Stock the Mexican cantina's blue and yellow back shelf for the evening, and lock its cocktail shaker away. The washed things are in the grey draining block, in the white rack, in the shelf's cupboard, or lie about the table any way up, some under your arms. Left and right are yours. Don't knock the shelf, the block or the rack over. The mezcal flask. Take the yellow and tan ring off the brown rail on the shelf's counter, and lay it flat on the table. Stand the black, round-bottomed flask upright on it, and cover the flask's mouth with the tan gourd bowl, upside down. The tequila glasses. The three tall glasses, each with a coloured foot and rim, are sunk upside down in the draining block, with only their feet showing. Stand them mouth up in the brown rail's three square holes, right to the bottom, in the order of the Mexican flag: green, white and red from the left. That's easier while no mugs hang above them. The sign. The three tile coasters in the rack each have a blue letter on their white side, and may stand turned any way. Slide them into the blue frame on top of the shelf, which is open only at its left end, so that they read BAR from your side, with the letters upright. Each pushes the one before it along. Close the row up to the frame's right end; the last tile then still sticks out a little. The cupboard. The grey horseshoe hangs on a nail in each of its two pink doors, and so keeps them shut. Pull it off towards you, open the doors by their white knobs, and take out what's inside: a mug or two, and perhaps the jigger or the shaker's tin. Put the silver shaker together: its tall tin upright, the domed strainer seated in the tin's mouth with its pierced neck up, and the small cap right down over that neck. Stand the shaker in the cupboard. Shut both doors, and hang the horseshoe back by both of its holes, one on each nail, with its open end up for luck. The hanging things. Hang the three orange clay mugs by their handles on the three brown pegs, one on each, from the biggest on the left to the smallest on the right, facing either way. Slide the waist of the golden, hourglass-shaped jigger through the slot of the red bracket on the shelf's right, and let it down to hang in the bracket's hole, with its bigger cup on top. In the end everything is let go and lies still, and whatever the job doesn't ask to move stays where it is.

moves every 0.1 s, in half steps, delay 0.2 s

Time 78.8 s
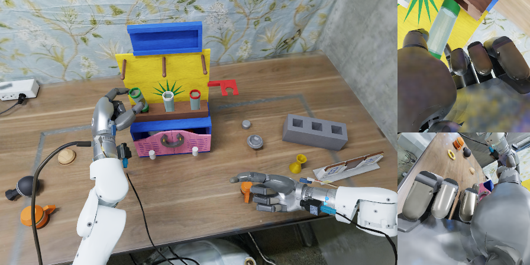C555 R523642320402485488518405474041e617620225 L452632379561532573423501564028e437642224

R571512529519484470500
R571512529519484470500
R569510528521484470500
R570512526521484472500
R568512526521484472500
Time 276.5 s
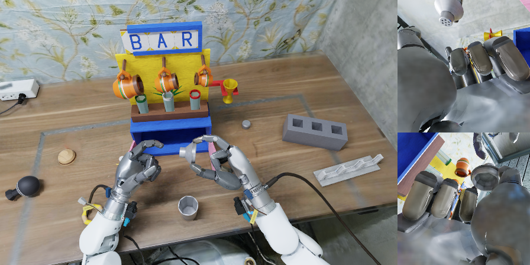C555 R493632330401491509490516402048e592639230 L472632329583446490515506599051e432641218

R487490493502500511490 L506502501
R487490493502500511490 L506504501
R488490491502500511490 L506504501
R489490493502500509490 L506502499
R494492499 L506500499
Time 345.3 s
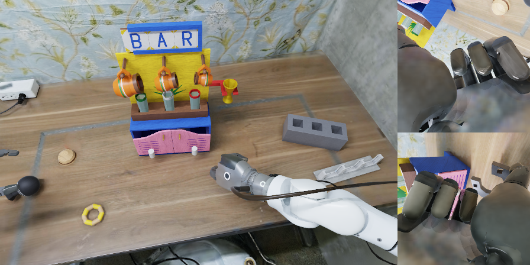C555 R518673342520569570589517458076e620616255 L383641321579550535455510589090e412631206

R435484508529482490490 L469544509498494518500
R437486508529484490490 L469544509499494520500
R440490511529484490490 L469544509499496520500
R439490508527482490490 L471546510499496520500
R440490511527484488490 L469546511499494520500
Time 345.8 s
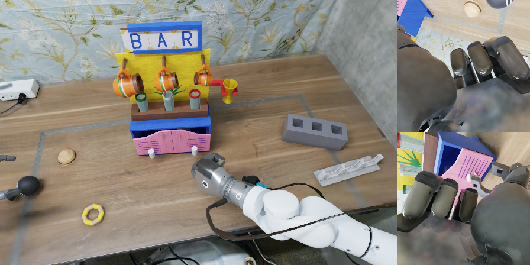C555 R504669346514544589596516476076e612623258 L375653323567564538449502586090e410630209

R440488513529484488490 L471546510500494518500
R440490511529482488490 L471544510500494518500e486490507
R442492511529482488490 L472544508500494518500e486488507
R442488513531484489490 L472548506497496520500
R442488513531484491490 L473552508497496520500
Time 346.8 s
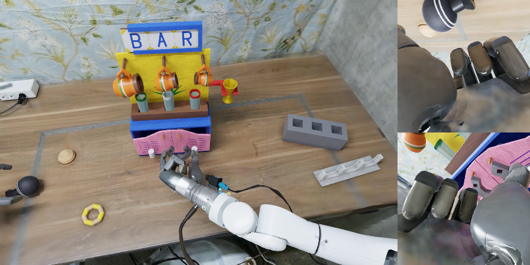C555 R479663353493494600600499507076e599630268 L359674327538582542443485581090e406627215

R488492516506496499490 L493516503501500506500
R492494519 L493516503499500506500
R493498515504498499490 L495514503499500506500
R489496514e494488527 L495512503499498506500
R489496514502498498490e495484532 L495514503499498506500
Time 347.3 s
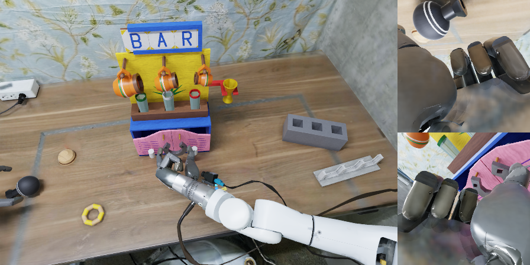C555 R477663356491490599600498509076e597628274 L357677328533584543443482580090e405626216

R491492514 L497514503
R496494509 L500510500
R497498503
hold
hold
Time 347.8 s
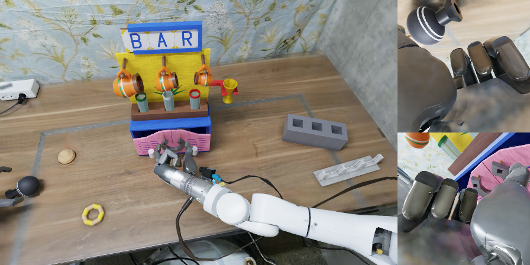C555 R476662359491489599600497509076e597627278 L356679328531585542442481579090e405626216

hold
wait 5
R500502500502500500490
R500504500
R499502504
R500500510
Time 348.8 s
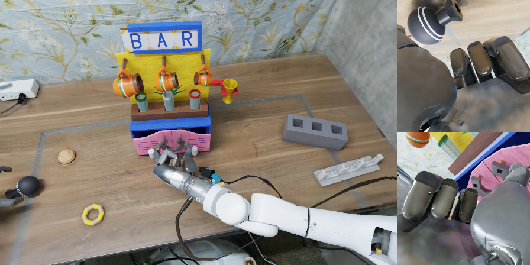C555 R476662359490489599600497509076e596626278 L356679328531585542443481580090e405626216

R500498510e500488518
R499496512e499486522
R500496516
R501498513
R501500513
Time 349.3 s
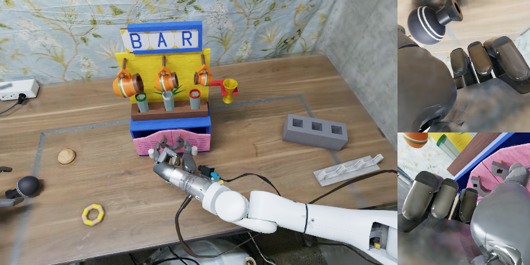C555 R475662361490489599600497510076e596625281 L356679328531585542443481580090e405626216

R501500515
R501500513
R501498513e498488516
R502498517e498488518
R501498513
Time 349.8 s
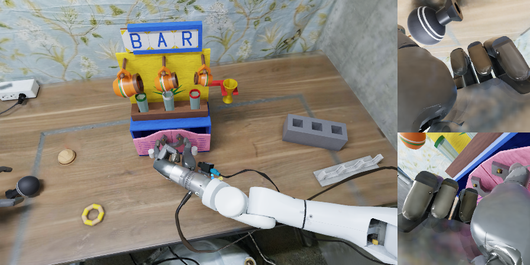C555 R475663363490489599600498509076e595625282 L356679328531585542443481580090e405626216

R503500507
R500500500
hold
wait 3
R500500500500500500520 L506518508
R500500500500500500520 L515536516502502502500
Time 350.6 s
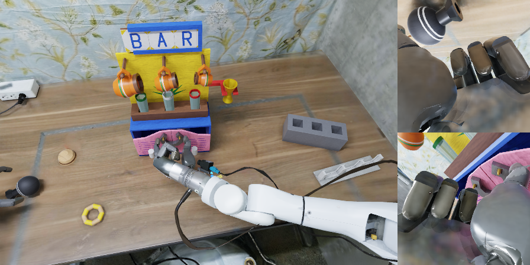C555 R475663364490489599600497510076e594624284 L356679328531585542443481580090e405626217

R500500500500500500518 L518542519
L518536519
R502502484 L512526517
R504504472 L509520514
R502506472e510494500 L504510509
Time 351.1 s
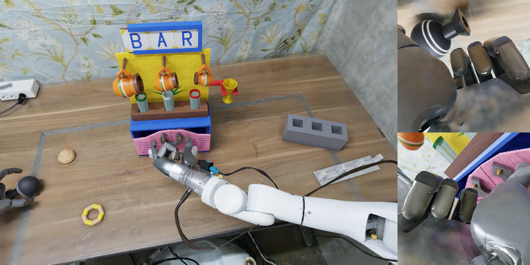C555 R475662364491488599600497509091e595623284 L359688331530585542444480580090e405626221

R501508476e507492504 L501502504
R501502478
R499500477
R501502480
R502504482
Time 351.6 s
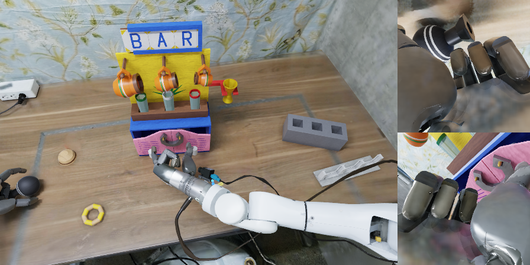C555 R475663358490488599600497509091e596623283 L360689332531585542443480580090e405625223

R504506482
R504504482
R501504486
R500504492e503492507
R501502496e502492509
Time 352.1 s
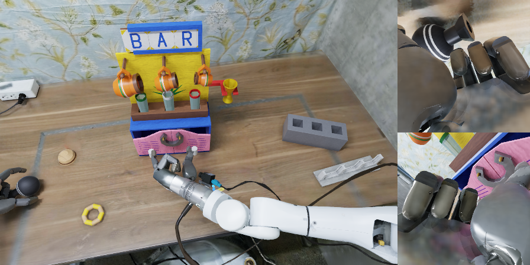C555 R476663355490488599600497509091e597623282 L360689333531585543443480580090e405625223

hold
hold
hold
hold
L500500500500500500460
L500500500500500500460
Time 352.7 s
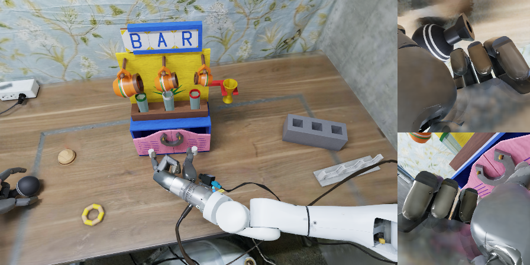C555 R476664355490488599600497509091e597622283 L360689333531585543443480580090e405625223

L500500500500500500460
L500500500500500500460
L500500500500500500460
L500500500500500500460
hold
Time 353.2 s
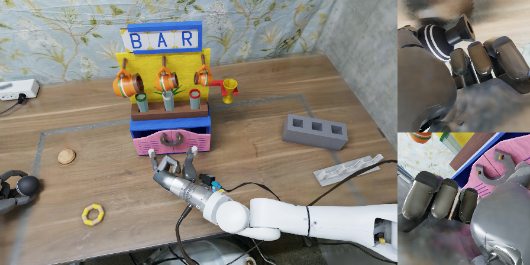C555 R476664354490488599600497510091e598622283 L360689333531585543443480580061e405626222

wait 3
R514474501490508510500 L500472500
R530448505479514520500 L500446500
R533424508478518524500 L511434498499502512490
R535422508478518524500 L521442490497504524490
R532426505478518526500 L538466486494506534490
R534430506478518526500 L541484483493508537490
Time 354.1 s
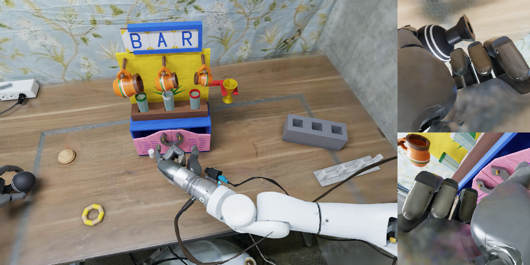C555 R482654355502506600599513497091e602619282 L362679332525588540446478581061e409629214

R532434503476514525500 L547492482493508537490
R532436503476512523500 L545490484493508537490
R532438505476512523500 L540492489495506530490
R528442502476512525500 L532492493497506522490
R529446500476512525500 L526496494497504520490e507496469
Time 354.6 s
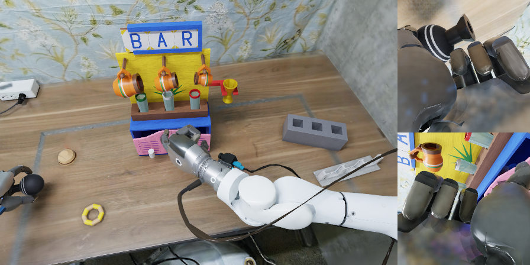C555 R490641355511532594593530479091e609612282 L371677328498594533460469586061e415632201

R529450500474510523500 L522496493497504520490e505494470
R529454500474508523500 L527498492496504518490
R529454500476508523500 L527496492496504518490
R527458498476506525500 L525496491496504519490
R525462498474504525500 L525498491496504519490
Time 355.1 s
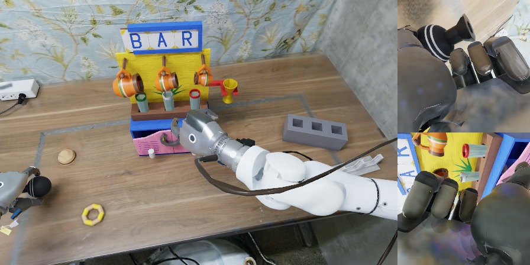C555 R498631353508560579582541460091e617601281 L377676326481593530469465589061e418632193

R527464498474504523500 L525498491496504518490
R527464498474504523500e531454474 L527496492496504518490
R525468498474504523500e528456469 L524496493498504518490
R527468500474506523500 L526498494498504518490
R530470503474506523500 L527498492496504518490
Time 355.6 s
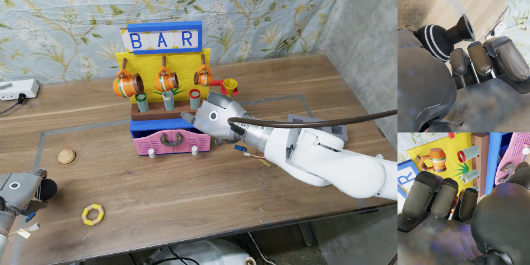C555 R502625350496579561572545447091e624589276 L382676325467590528478464591061e421631189

R530470503477506521500 L527498492496504518490
R532472503477506521500e516482457 L524496493496504518490
R529472498472504522500e511540453 L525498491496504518490
R531470497469504526500 L527496492497504520490
R534468504471506526500 L527498492496504519490
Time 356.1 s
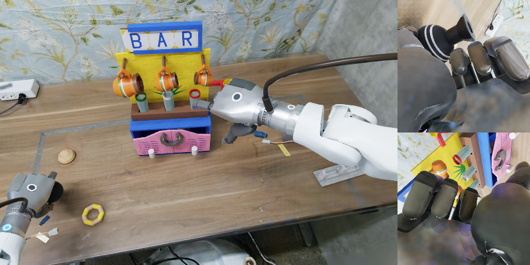C555 R508619347479591536561541432091e629584267 L387675323452584526488464593061e423631185

R530472503472506524500e493578468 L528498492496504518490
R531474501472506524500e487576475 L526496494496504518490
R527470500471506526500 L524498493496504518490
R529472500472506524500 L524498493498504518490
R531476501472506524500 L527498492498504518490
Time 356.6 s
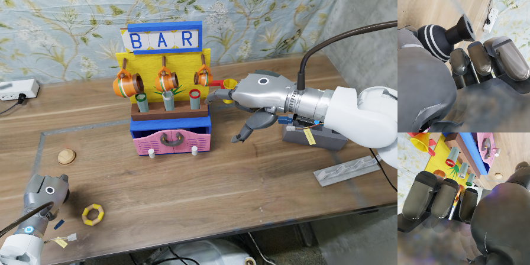C555 R513613345461591514550534421091e628598260 L392675321440576525496466594061e424630182

R529478498472506524500 L527498492496504518490e494490488
R531478499472506524500 L527498492496504518490e492490490
R530478497470504524500 L526496494496504518490
R529478498470504524500 L528500492496504518490
R529480498470506522500 L526498494496504518490
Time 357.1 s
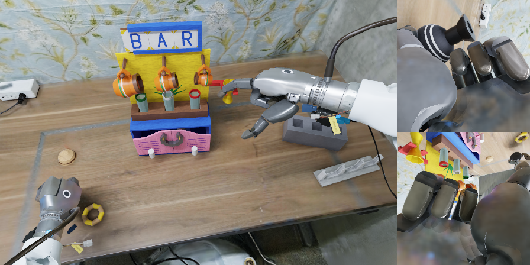C555 R520606342441580490542519411091e627604255 L398675319428565524505470595061e424628180

R531482499470506522500 L527498492496504518490
R531480499470506524500 L527496492496506518490
R531480499470506524500 L527498492496506518490
R530482497470506524500 L525498491496504519490
R530482497470506524500 L527498492496504518490
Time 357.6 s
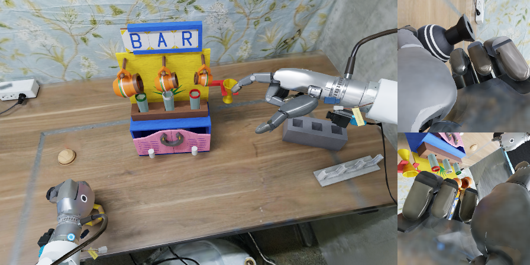C555 R525601339425560472537502407091e625609251 L403674317419553525513476596061e423628179

R531484499470506524500 L528498494498504518490
R536486502472506524500 L526500494498504518490
R538488505471508526500 L527500492496504518490
R543490508471508526500 L524500493496504518490
R547494509473508527500 L526498494496504518490
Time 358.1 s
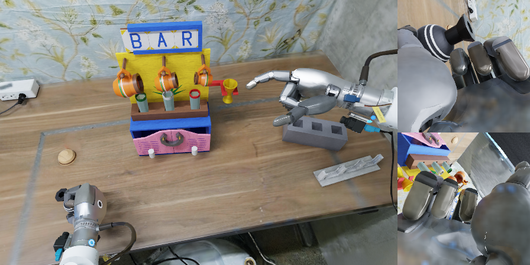C555 R532596338414536463535488407091e624613247 L408674315412540526519481596061e423628179

R554498516475508529500 L526500494496504518490
R559502522476508532500 L526500494496504518490
R558506526479510530500 L517510498497504512490
R550508522482508525500 L511518498
R541508518487506520500 L502518498
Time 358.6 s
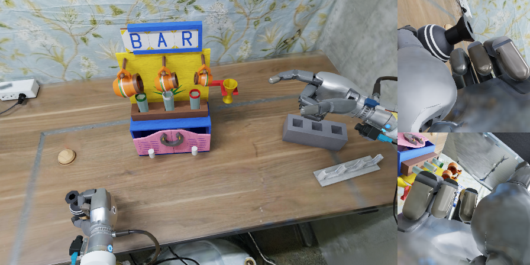C555 R543594341407505463535477409091e621618242 L413675314408528528525488596061e423628180

R526506512493506511500 L502510500
R520504511493504511500 L500506502502500502490
R522502509493504511500 L502506502
R522506511491504510500 L502508500
R521504509494504509500 L502506500
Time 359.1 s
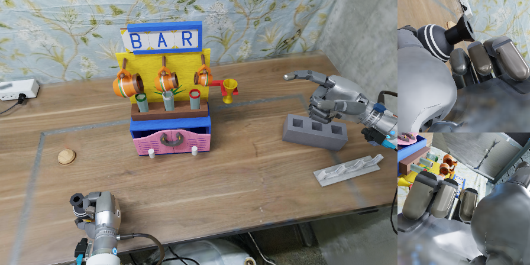C555 R550595344406491466535475410091e618621240 L414678313408526528526488596061e424629180

R519506508494504507500 L500502502
R519504508494504507500 L500502502
R519504508494502509500 L500504502500500502490
R517504508496502507500 L502504500
R509504506
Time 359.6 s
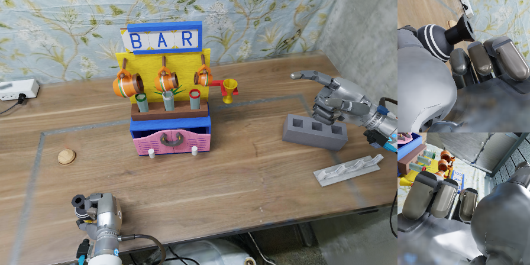C555 R554595345407482468536473411091e617622239 L414680313408526528526489596061e424629180

R503502503 Le491498504
L498496502e491498504
R504502501 L498496502
R504502501
hold
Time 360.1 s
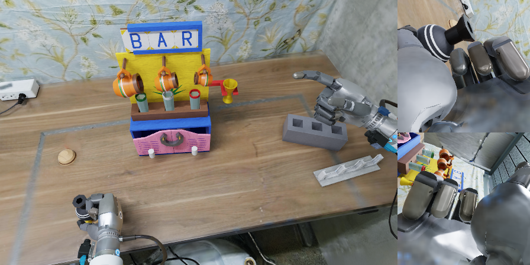C555 R554595346407481469536473411091e617623239 L414680313408526528526489596061e423629181

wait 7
L498506500502500500490
L498512500503500503490
L500512498
L504514499
L502510502
L502514502
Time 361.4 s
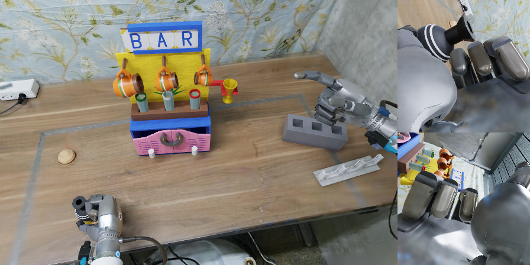C555 R555595346407481469535473411092e617623239 L414682313407524528526488596061e424629181

L502512502
L502512502e490500508
L500500500
L500500500500500500490
hold
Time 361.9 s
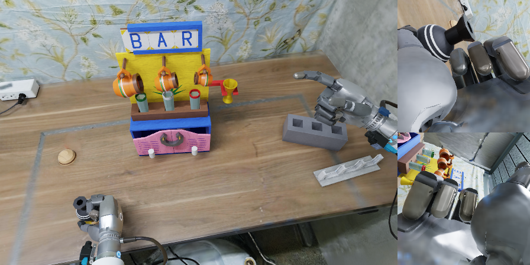C555 R555595346407481469535473411092e617623239 L413683314407524528526487596061e423629182

hold
hold
hold
L502500500500500500525
L502500500500500500525
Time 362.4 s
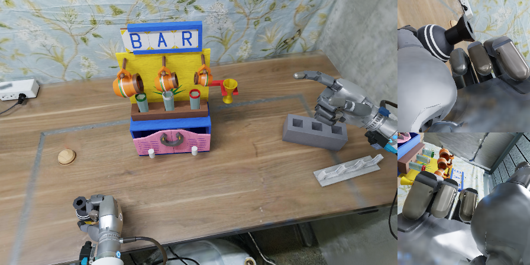C555 R555595346407481469535473411092e617623239 L413683313407524528526487596061e423629182

L520496494500500500520
L540490489
L563486494501500496500
L573484502e509512514
L564484508501502494500e501510521
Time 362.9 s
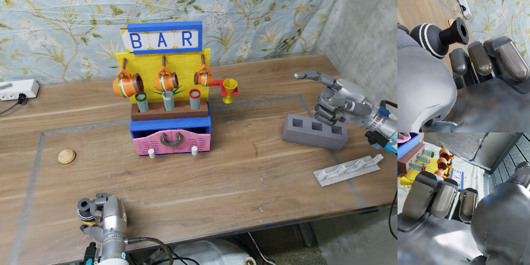C555 R555595346407481469535473411092e617623239 L419681312407524527525486596080e425630183

L558478526504502491500
L557478536506498485500
L558474542506498483500
L535478543506494475500e516522537
L513484542506490466500e512518536
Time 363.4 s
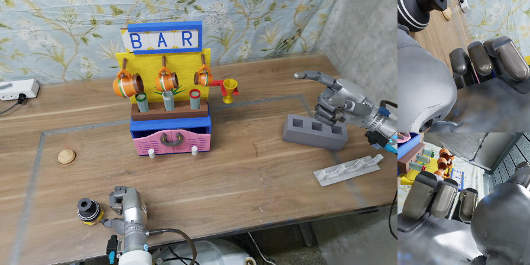C555 R555595346407481469535473411092e617623239 L434676318409531527522481596080e429635187

L488484542506488466500
L475486537504488466500
L466490533504488466500
L462490532504486464500
L457492533502486464500
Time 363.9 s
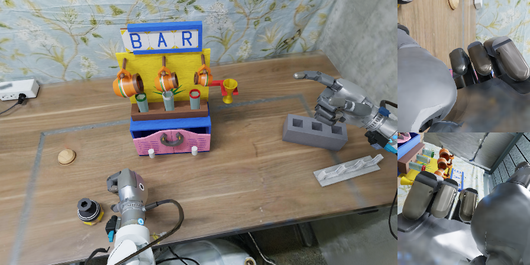C555 R555595346407481469535473411092e617623239 L433674327421558520506474596080e432638194

L455492535504488466500
L451494536504488466500
L447498535500486465500
L440498540500486465500
L433498542500488465500
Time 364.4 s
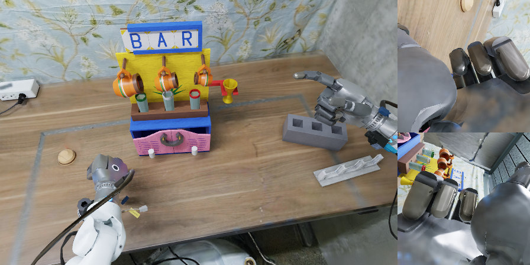C555 R555595346407481469535473411092e617623239 L423674336446583513484475596080e432640202

L427504543498490471500e469498553
L422504544498492475500
L432504538497494479500
L432504538498494481500
L434508538496496481500
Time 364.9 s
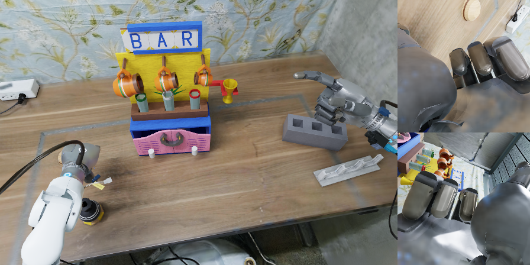C555 R555595346407481469535473411092e617623239 L408676346468594508473483595080e427639214

L429510539496496481500
L449504527498496489500
L451506526496496489500
L449510533496500483500
L432508538496498483500
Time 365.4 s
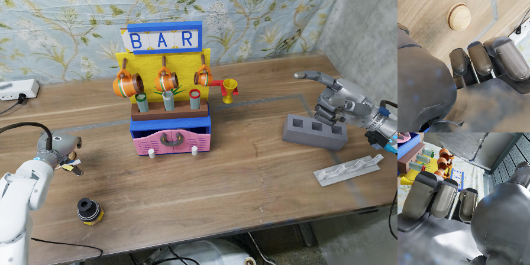C555 R555595346407481469535473411092e617623239 L396679353482598504468490594080e421636226

L449502527499496487500
L462504522498498489500
L471506520498500489500
L467504519498498491500
L474502517498498491500
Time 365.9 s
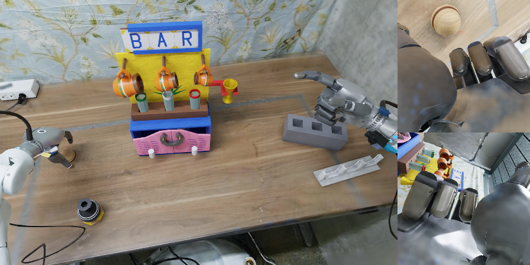C555 R555595346407481469535473411092e617623239 L385681359492600502466496594080e415631236

L478502514497500493500
L483500512499500494500
L488500509
L490502508499500496500
L490502508
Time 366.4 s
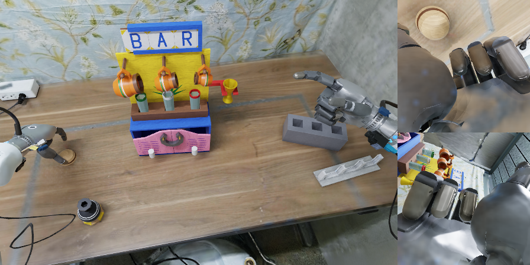C555 R555595346407481469535473411092e617623239 L380681362497600500465499594080e412626243

L488500509501500496500
L492500506
hold
hold
hold
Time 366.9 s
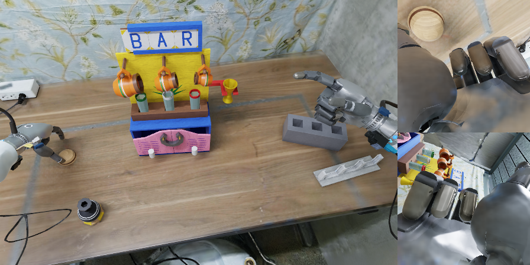C555 R555595346407481469535473411092e617623239 L378682363499600500464500593080e411624245

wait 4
L500516500
L500530498
L501534496
L503528497
L502524498
L502520498
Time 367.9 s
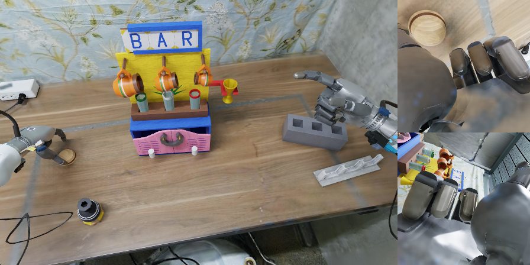C555 R555595346407481469535473411092e617623239 L378687363500600500465500594080e411624246

L500518498
L500514500
L500514500
L500514500
L500516500
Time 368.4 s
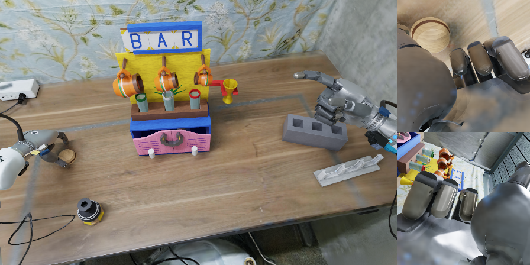C555 R555595346407481469535473411092e617623239 L378691363500600500465500594080e411624246

L500510500
L500504500
hold
hold
hold
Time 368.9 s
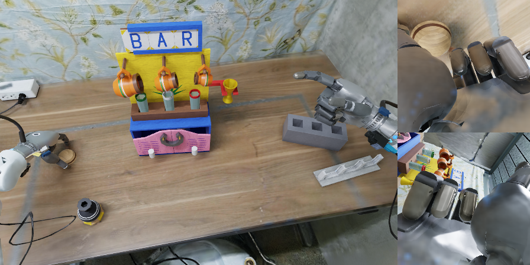C555 R555595346407481469535473411092e617623239 L378692363500600500465500594080e411624246

L500502500500500500460
L500500500500500498460
L500500500500500500460
L500500500500500500460
L500500500500500500460
L500500498500500500460
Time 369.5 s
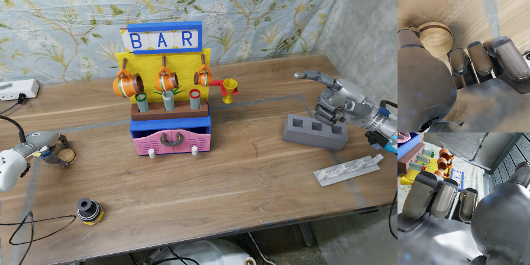C555 R555595346407481469535473411092e617623239 L378692363500600500465500594054e411624247

hold
hold
hold
hold
L500474500
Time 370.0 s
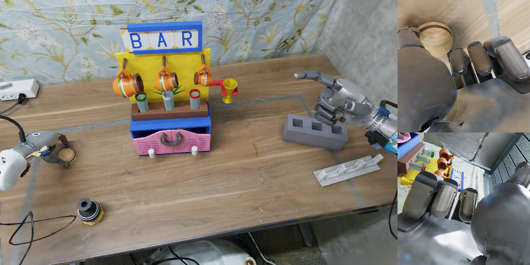C555 R555595346407481469535473411092e617623239 L378692363500600500465500594054e411625245

L500448500
L514428485
L527428463
L539450447
L542466444
L542476440
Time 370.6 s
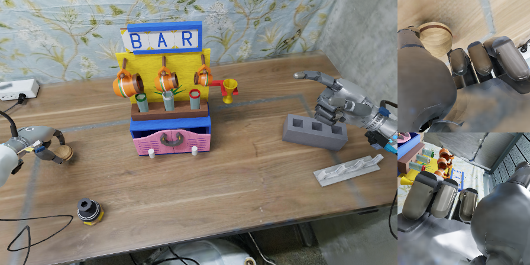C555 R555595346407481469535473411092e617623239 L383678357500600500465500594054e413628238

L525486461
L525484463e504510456
L534478452e508512446
L542478442
L527486461
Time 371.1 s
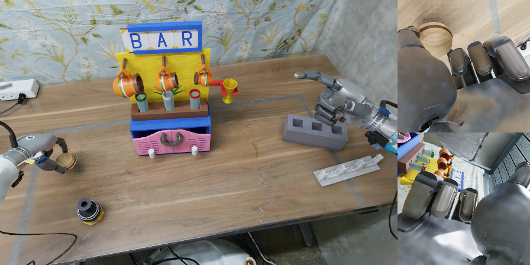C555 R555595346407481469535473411092e617623239 L391673345500600500465500594054e417634225

L527484463
L534478452
L544476442
L527486461
L527484463
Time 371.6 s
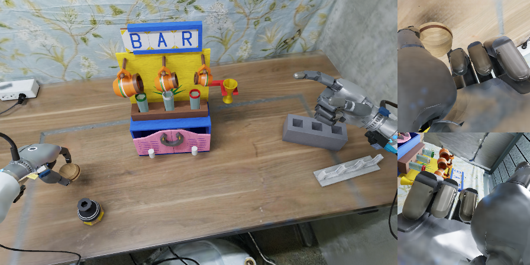C555 R555595346407481469535473411092e617623239 L400668334500600500465500594054e421637214

L534478452
L544474442
L527484461e507498461
L526486465e507496463
L528486459
